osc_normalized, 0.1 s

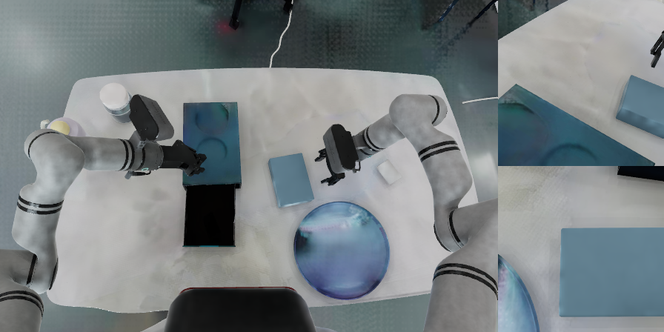R 383 -257 72, -5 25 -97, 98 20 0, 57. L 383 61 156, 23 -63 -75, -84 -52 18, 0. Camera 150 0 853, 29 -7 -95, -1 -100 7

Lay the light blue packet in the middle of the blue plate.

[0.000, 0.000, 0.000, 0.000, 0.000, 0.000, -0.81, -0.028, -0.187, -0.087, 0.039, -0.019, -0.088, 1.00]
